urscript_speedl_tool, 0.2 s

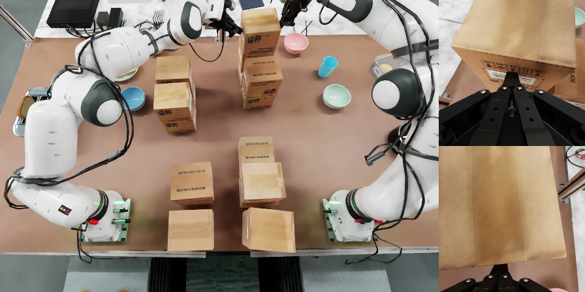R 248 694 813, -31 94 11, -2 -12 99, 0. L 76 702 796, 71 66 25, 30 4 -95, 1. Camera 1025, -1 93 36, 100 1 0

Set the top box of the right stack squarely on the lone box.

speedl(in_tool([0.004, -0.012, -0.010, 0.00, 0.02, 0.00]), a=5) # right
rq_move(255) # right
speedl(in_tool([0.003, 0.012, -0.015, -0.02, 0.01, -0.01]), a=5) # left
rq_move(255) # left
